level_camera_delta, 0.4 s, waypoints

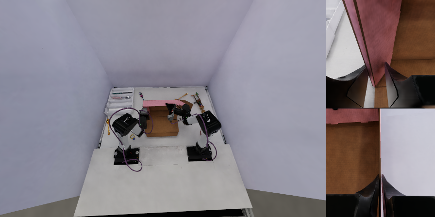R 36 773 537, -94 2 35, 1 -100 8, 3. L -163 881 526, -2 10 100, 100 1 2, 27. Camera 957, 1 84 54, 100 -1 0

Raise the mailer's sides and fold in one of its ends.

R500500500500500500497 L492496530502497497519
